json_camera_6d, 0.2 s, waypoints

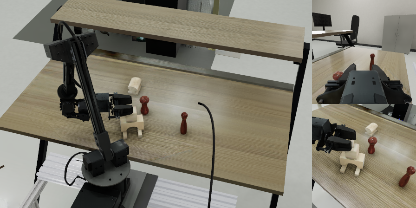R -74 2 1142, 99 -7 10, 13 64 -76, 27. Camera 839, 0 -76 -65
{"arm": {"position": [-0.074, 0.002, 1.142], "rotation": [0.012, -0.763, -0.647, 0.127, 0.643, -0.756], "gripper": 0.027}}

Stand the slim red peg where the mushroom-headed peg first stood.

{"arm": {"position": [-0.060, -0.031, 1.113], "rotation": [0.147, -0.751, -0.644, 0.129, 0.660, -0.740], "gripper": 0.028}}
